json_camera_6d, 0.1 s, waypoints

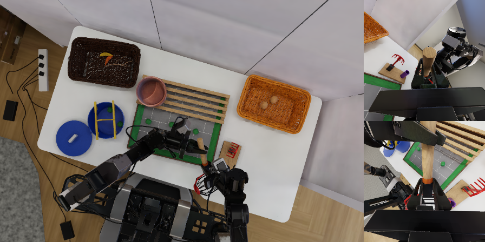R 91 169 1174, -53 -50 68, 84 -43 33, 25. L 81 106 1130, 96 27 -7, -22 60 -77, 19. Camera 1415, 0 -4 -100
{"right": {"position": [0.091, 0.169, 1.174], "rotation": [-0.126, -0.751, -0.648, 0.840, -0.428, 0.334], "gripper": 0.025}, "left": {"position": [0.081, 0.106, 1.130], "rotation": [0.167, -0.754, -0.635, -0.222, 0.599, -0.770], "gripper": 0.019}}

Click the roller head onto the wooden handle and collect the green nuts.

{"right": {"position": [0.091, 0.166, 1.170], "rotation": [-0.088, -0.744, -0.663, 0.843, -0.410, 0.348], "gripper": 0.000}, "left": {"position": [0.082, 0.109, 1.131], "rotation": [0.174, -0.753, -0.635, -0.226, 0.597, -0.770], "gripper": 0.000}}
